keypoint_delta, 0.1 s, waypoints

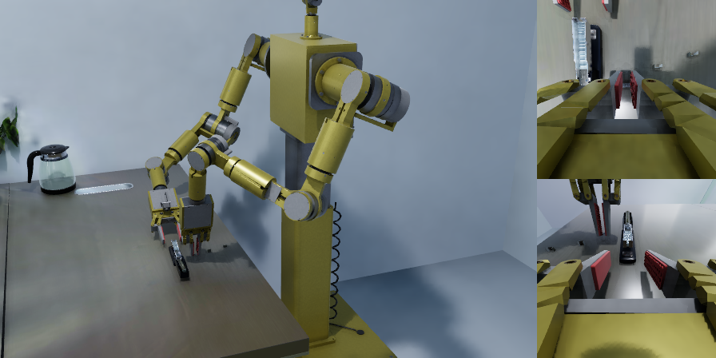R -305 845 1771, 28 41 -87, -95 0 -31, 48. L -223 844 1686, -10 94 33, 95 -1 31, 11. Base. Camera 872, 0 34 94, 100 0 0

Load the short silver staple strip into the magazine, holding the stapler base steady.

R501501497504500502496499499 L500500500494500498506500501 B500500500
